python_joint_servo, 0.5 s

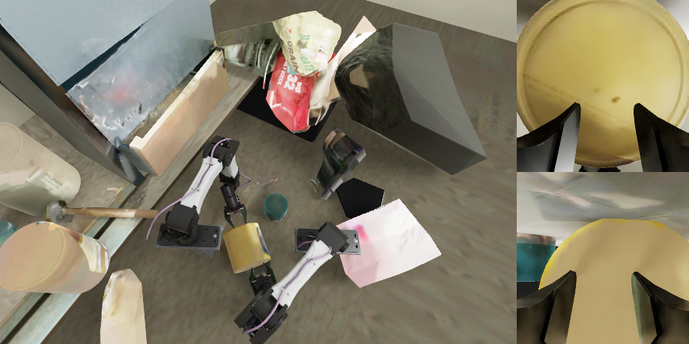R joints 137 186 83 -9 36 -59, -58 -3 58, 62 22 -75, -37 93 -4, 52. L joints -16 187 93 -41 31 -25, 121 91 101, -72 -32 -62, 38 -92 4, 49. Camera -189 -18 1234, 46 3 -89, 4 -100 -1
right.servo_j([2.382, 3.249, 1.453, -0.157, 0.621, -1.035])
right.gripper.move(0.052)
left.servo_j([-0.282, 3.264, 1.631, -0.708, 0.540, -0.433])
left.gripper.move(0.049)

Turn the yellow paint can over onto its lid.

right.servo_j([2.538, 3.191, 1.529, -0.407, 0.580, -0.841])
right.gripper.move(0.053)
left.servo_j([-0.374, 3.286, 1.530, -0.647, 0.668, -0.491])
